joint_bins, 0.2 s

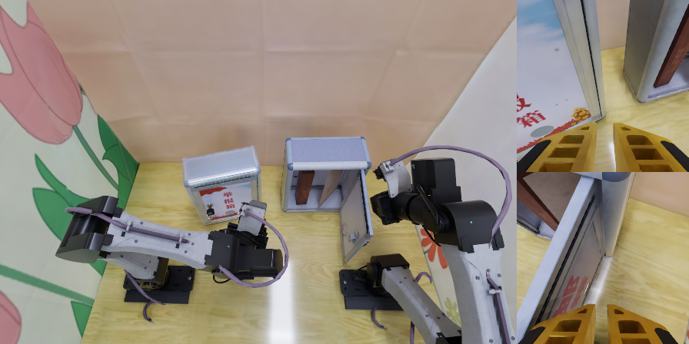R joints 8 40 63 -79 -7 -10, 148 -271 246, 54 20 -82, 34 -94 0, 7. L joints -92 82 50 -41 -59 -67, 134 35 156, 86 -18 -48, -24 -97 -5, 11. Camera -163 1 873, 53 3 -85, 3 -100 -2

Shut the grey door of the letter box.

128 128 128 128 128 128 18 126 121 126 111 126 110 27
